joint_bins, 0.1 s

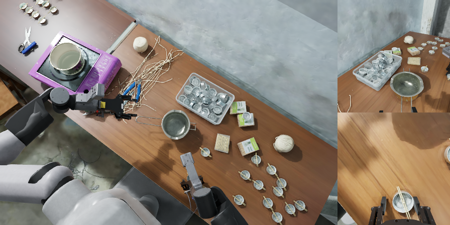R joints 50 45 -90 -121 89 59 -38, 257 -49 16, 12 22 -97, 86 -50 -1, 51. L joints 65 47 -43 -118 -42 1 -48, 298 309 177, 64 -63 -44, -71 -71 -1, 55. Camera 202 28 1034, 20 19 -96, 68 -73 0

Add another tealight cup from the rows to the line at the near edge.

128 128 127 128 127 127 129 194 128 128 128 128 128 128 128 205
